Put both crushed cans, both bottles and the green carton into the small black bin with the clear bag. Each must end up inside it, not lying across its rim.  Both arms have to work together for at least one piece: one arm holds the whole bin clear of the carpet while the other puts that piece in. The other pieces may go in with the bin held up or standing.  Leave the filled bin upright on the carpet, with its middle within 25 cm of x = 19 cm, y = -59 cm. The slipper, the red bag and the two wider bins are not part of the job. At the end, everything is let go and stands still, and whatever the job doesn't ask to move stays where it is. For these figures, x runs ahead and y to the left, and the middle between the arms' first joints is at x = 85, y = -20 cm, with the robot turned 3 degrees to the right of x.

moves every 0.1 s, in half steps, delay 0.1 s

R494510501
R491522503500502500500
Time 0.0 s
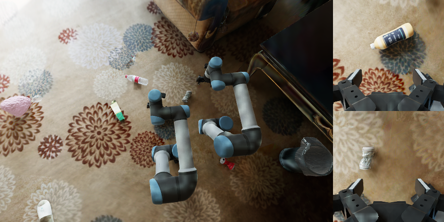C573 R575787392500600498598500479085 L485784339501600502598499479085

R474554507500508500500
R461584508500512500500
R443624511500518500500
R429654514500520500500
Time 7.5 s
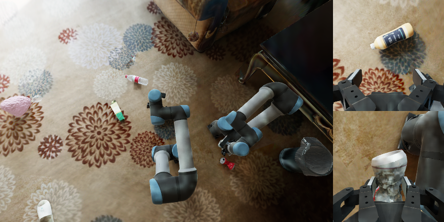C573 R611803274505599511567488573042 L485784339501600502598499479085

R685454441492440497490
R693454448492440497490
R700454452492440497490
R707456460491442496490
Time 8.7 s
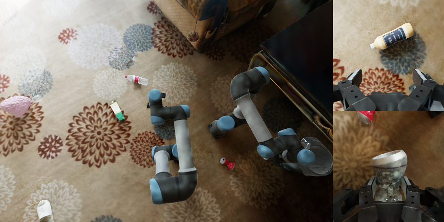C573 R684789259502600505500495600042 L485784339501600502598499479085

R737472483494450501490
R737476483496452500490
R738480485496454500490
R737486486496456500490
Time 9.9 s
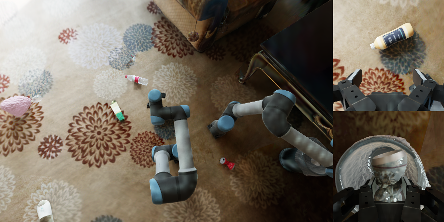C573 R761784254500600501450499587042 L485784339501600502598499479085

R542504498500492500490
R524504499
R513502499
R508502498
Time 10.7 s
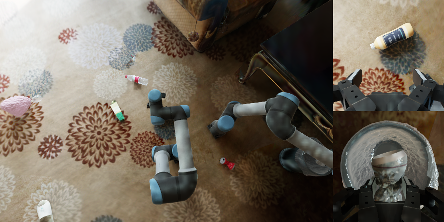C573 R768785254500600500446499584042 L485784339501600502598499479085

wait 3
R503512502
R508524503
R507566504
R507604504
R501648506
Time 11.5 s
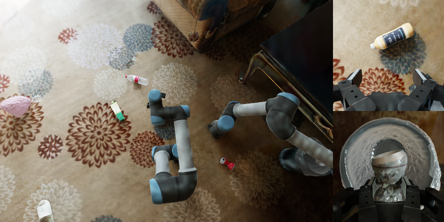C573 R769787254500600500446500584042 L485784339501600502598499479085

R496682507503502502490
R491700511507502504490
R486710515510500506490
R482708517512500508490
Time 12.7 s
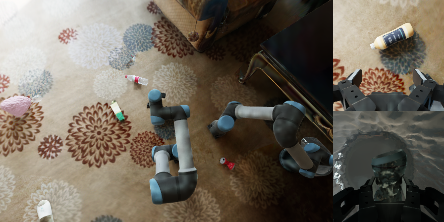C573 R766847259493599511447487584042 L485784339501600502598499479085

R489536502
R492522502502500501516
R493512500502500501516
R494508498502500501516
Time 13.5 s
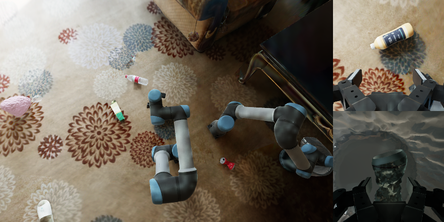C573 R764852259492599514447484583058 L485784339501600502598499479085

hold
R503486499498500499500
R504472498
R506434494495500497500
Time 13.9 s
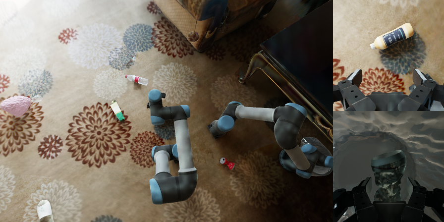C573 R764852260491599514447484583058 L485784339501600502598499479085

R511396490492500495500
R516350486488500492500
R520314484487500491500
R522288484485500490500
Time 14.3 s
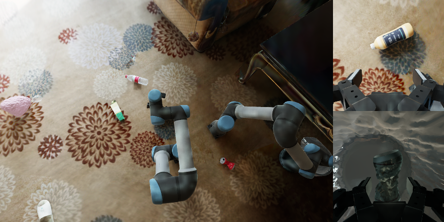C573 R764843259492599512447486583058 L485784339501600502598499479085

R522272484483500489500
R522266484483500489500
R521266485483500489500
R516286486485502490500
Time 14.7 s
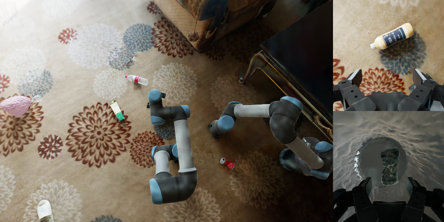C573 R767819256496600506446492584058 L485784339501600502598499479085

R510306488487502491500
R480342487490508494500
R452372486493512496500
R402412482496522495505
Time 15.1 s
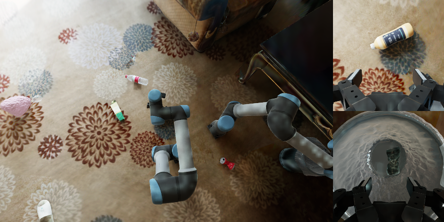C573 R767797255498600502447498585058 L485784339501600502598499479085

R360444477496530495505
R325478476496536495507
R302504475497540498507
R291526477497542498506
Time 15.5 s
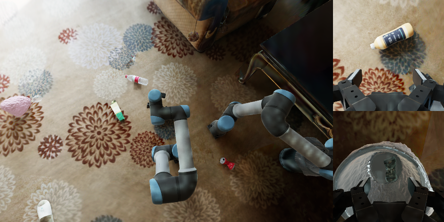C573 R753789252500600501457499590063 L485784339501600502598499479085

R286540478498544499505
R286556481498546499505
R288566482500546500505
R290578486500546500505
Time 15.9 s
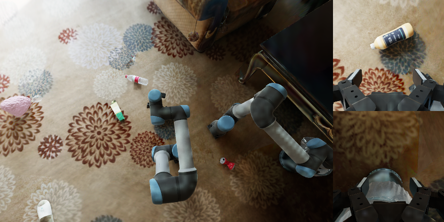C573 R727794249500600500473500596068 L485784339501600502598499479085

R293584488500546500500
R295592489498546499505
R297596491498546499505
R298598492498546499505
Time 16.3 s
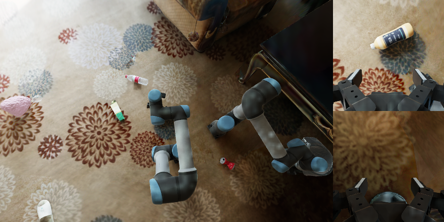C573 R702804247500600501492499600072 L485784339501600502598499479085

R299600494498546499500
R299600494498548499505
R299600494498548499500
R300600497498550499505
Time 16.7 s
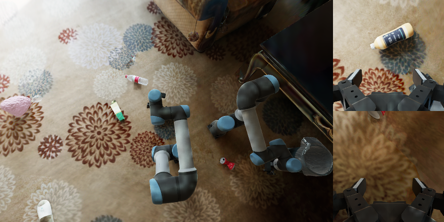C573 R677817246500600501512499599077 L485784339501600502598499479085

R300600497497550501500
R303598499497550501505
R307596500497550501505
R328584501497546501500
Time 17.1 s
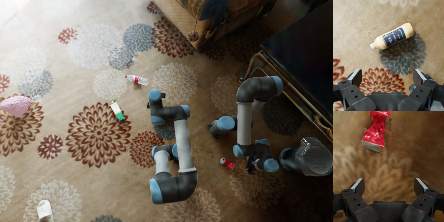C573 R653829245500600501532499595081 L485784339501600502598499479085

R347574501497540501500
R382556502497532501500
R412540500497524501500
R443524499499516502500
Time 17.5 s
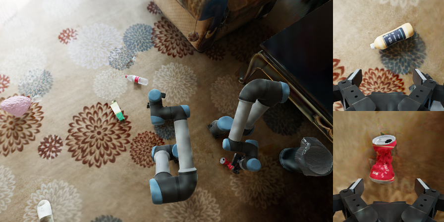C573 R635839246500600501548499588083 L485784339501600502598499479085

R467512500499508502500
R482506498
R491502499
R494500498
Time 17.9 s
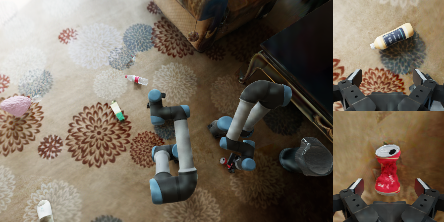C573 R629841246500600501552499585083 L485784339501600502598499479085

hold
hold
hold
hold
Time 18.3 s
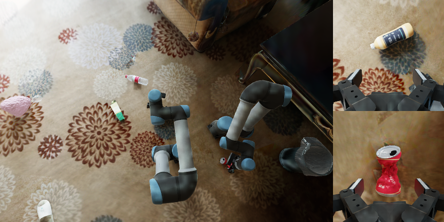C573 R629841246500600500552500585083 L485784339501600502598499479085

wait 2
R499508502
R494520506
R494546506
R494570506
R497584505
R498590503
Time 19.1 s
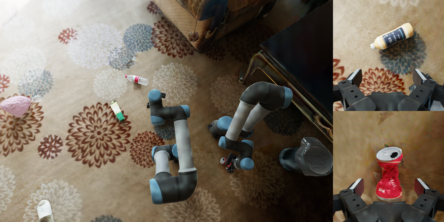C573 R628845246500600500552500585083 L485784339501600502598499479085

R501578503501500498495
R501564503501500498495
R501544503501500498487
R502528501501500498487
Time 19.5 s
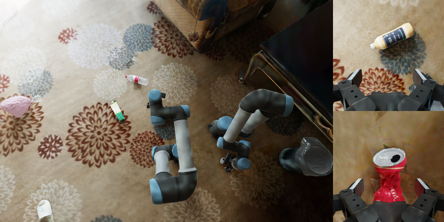C573 R628855246500600500552500585081 L485784339501600502598499479085

R502514501500500500479
R502506501500500500479
R502502501500500500460
R502500501500500500460
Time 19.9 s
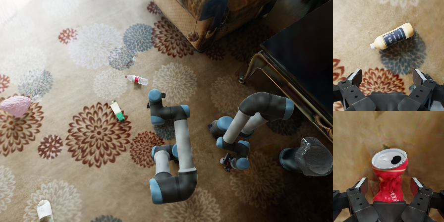C573 R628857246500600500552500585065 L485784339501600502598499479085

R502498501501500498460
R502496501500500500460
R502496501500500500460
R500496500500500500469
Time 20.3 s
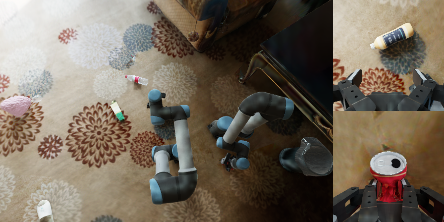C573 R628857246500600500552500585030 L485784339501600502598499479085

R501498498500500500471
R501498498500500500471
R499486497500500500472
R499474497
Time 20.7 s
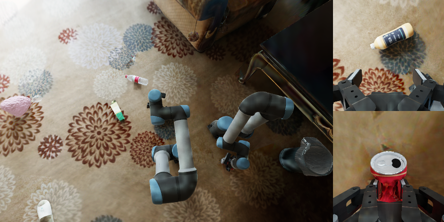C573 R628857247500600500552500585029 L485784339501600502598499479085

R504440498
R509412497500498500490
R544384498500488500490
R576366497500480500490
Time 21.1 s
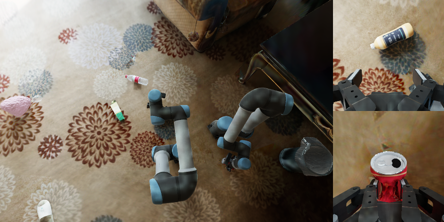C573 R629851247500600500552500586029 L485784339501600502598499479085

R618362498500468500490
R649364498500460500490
R669368499500454500490
R681370503500450500490
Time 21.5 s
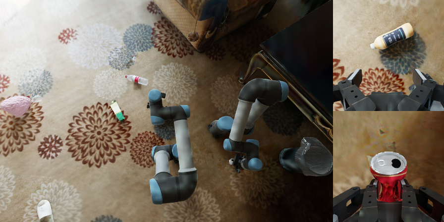C573 R641836246500600501542499591029 L485784339501600502598499479085

R686370506500450500490
R687370509498450499490
R689370510498450499490
R688370511498452499490
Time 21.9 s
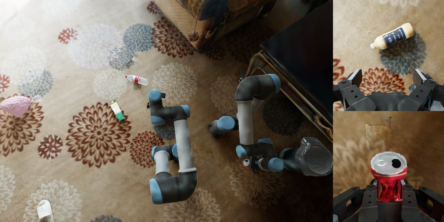C573 R662820246500600501522499598029 L485784339501600502598499479085

R689370512500452500490
R692372512500452500490
R694376513500454500490
R696380514501454498490
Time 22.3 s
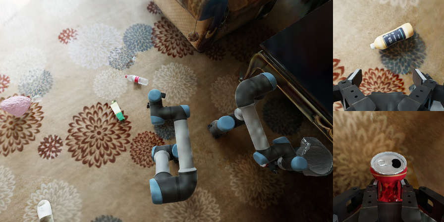C573 R685805248500600500502500600029 L485784339501600502598499479085

R700388515501454498490
R703396517499454497490
R709410518498454499490
R714422519498456499490
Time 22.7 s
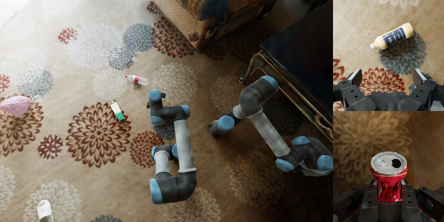C573 R708791249501600500483500599029 L485784339501600502598499479085

R720442520500456500490
R723460520499456502490
R721480519499458502490
R718498519499460502490
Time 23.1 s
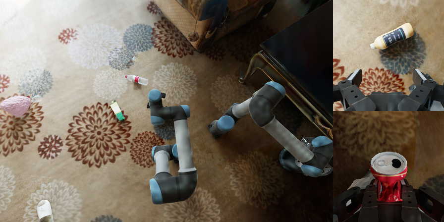C573 R734783251501600500465500594029 L485784339501600502598499479085

R696510517499466502490
R676518515500470500490
R634518513500476500490
R602518508500482500490
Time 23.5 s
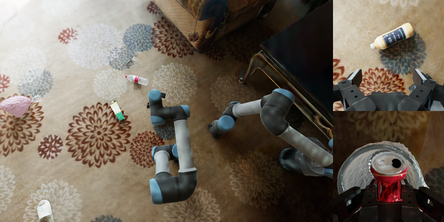C573 R758783253500600500452500588029 L485784339501600502598499479085

R565514506500488500490
R539510502502494501490
R522506500
R512504500
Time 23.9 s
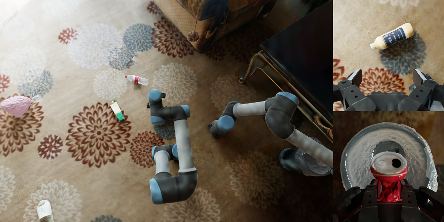C573 R767784254500600500447500585028 L485784339501600502598499479085

R507504500
R506504499
R503504499
hold
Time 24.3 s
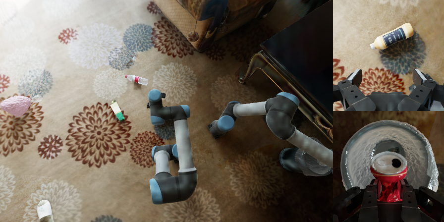C573 R768784254500600500447500585028 L485784339501600502598499479085

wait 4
R502510501
R505522503
R505558503
R505590503
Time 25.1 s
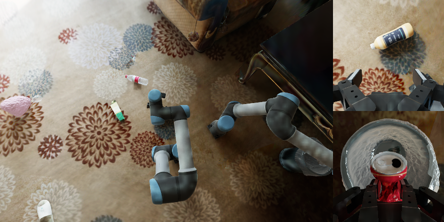C573 R769786254500600500447500585028 L485784339501600502598499479085

R504632500498500499490
R504664498497500498490
R503682492493500496490
R503692488492500495490
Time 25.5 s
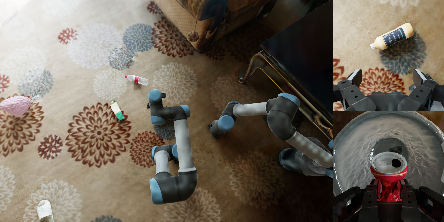C573 R769799254501600500446501584028 L485784339501600502598499479085

R503692485487500494490
R502688482487500494490
R503672481485500493490
R503658481485500493490
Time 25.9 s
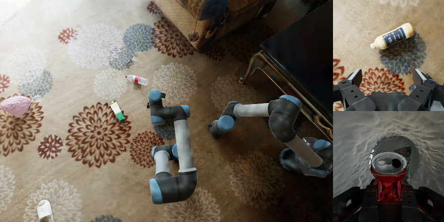C573 R770821252503600495446506584028 L485784339501600502598499479085

R502636482488500492490
R502620482488500492490
R501596487492500495490
R500576488493500496490
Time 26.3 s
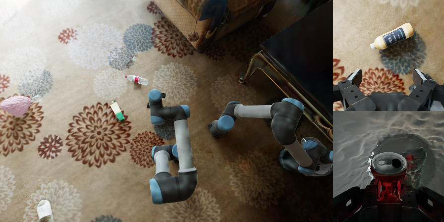C573 R771838250507599490447512584028 L485784339501600502598499479085

R498552492
R498532496
R497518498497500501522
R497510498499500502522
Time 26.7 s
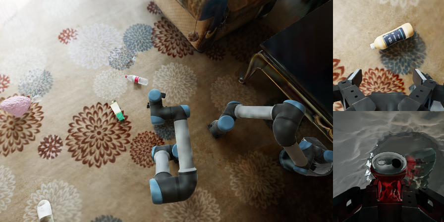C573 R772845249509599487447515583028 L485784339501600502598499479085

R496506500499500502522
R496506500500500500522
R497504501500500500517
hold
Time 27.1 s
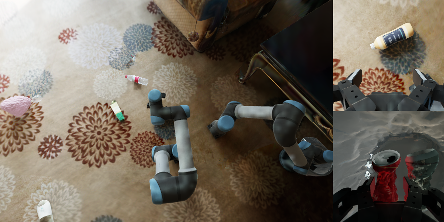C573 R771846249508599487447516583049 L485784339501600502598499479085

hold
hold
R499486502 L503506502499494502500
R499472502502502501500 L507512504500488504500
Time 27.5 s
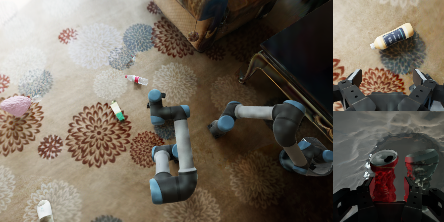C573 R771846249508599487447516583050 L485784339501600502598499479085

R497432508505502503500 L516530513497470512500
R498394511507502504500 L526548519497452519500
R497346515510500506500 L536568525497432527500
R497310519512500508500 L544584531500416533500
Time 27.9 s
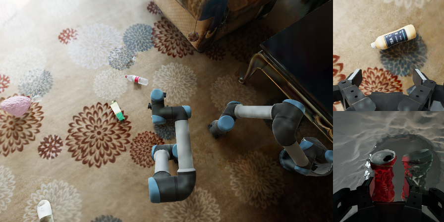C573 R770841250507599489447513584050 L487787340497600500599503490085

R495284523515500507500 L551596535504406538500
R493268526516500508500 L554602537506400542500
R493274526515500507500 L557606537512398544500
R491284525515500507500 L557608537516398546500
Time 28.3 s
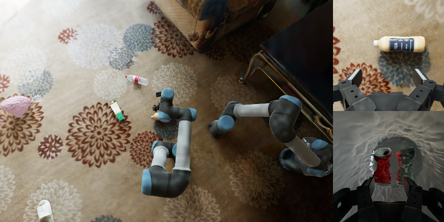C573 R770819252503600495446506584050 L492797344483598497595518526085

R483316530508500505500 L560608536522398547500
R475344536505500503500 L561610535525398550500
R449382565 L562610533531400551500
R426412593 L562610530535400553500
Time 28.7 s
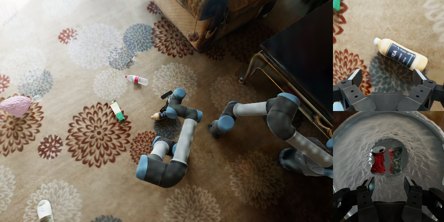C573 R768797256499600500446500584050 L500810349466594493570530565085

R416444608501500498494 L563610528539402554500
R410470614501500498494 L564610527544404554500
R425490594501500498492 L562610526550408556500
R442502572 L563608524552412555500
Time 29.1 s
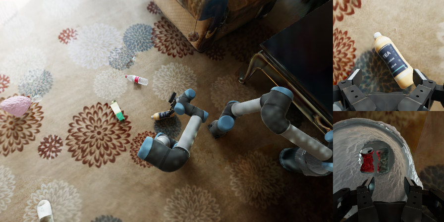C573 R759790267499600500446499584047 L507823353450586489530530591085

R462504547 L556598520550422551500
R479502529 L550590518548432547500
R489498517 L539570513538448537500
R496496509 L531552511531462529500
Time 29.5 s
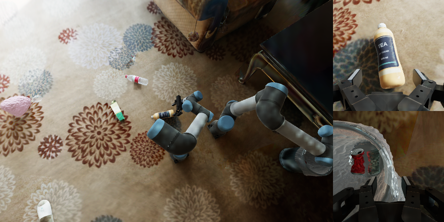C573 R754791273499600500446499584042 L514835355436576486493512599085

R498494506 L519534507521476519500
R501494503 L513520506512486510500
R501496498 L507510504506492506500
R502498497 L505504503
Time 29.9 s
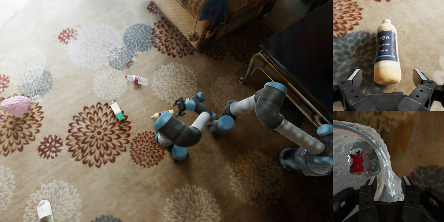C573 R753790275500600500446500584042 L517840356431571485480501598085

R502498497 L503502502
hold
hold
hold
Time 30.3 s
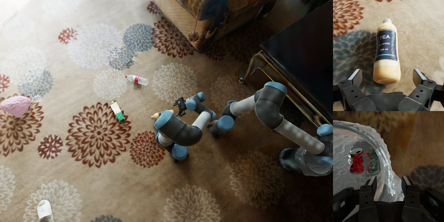C573 R753790275500600500446500584042 L517840356431571484478500598085

hold
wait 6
R501510498 L496510495
R501520498 L493520488
R501546498 L474546485
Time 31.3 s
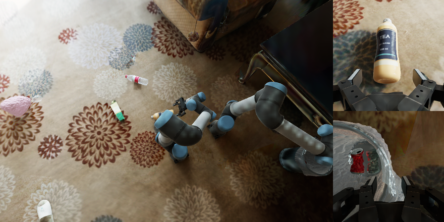C573 R753790274500600500446500584042 L517841356431571484478500598085

R501568498 L455568481
R500582500 L445582481
R500590500 L438586482
R499578502 L444576483
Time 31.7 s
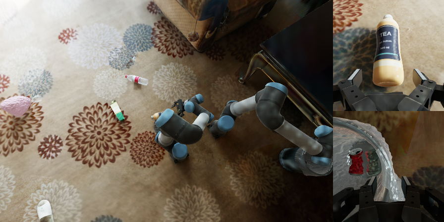C573 R754797274500600500446500584042 L513847355431571485478500598085

R499566502 L452564486
R497546501500500500492 L464544489
R497530501500500500492 L477528492
R497516501500500500482 L484514495500500500491
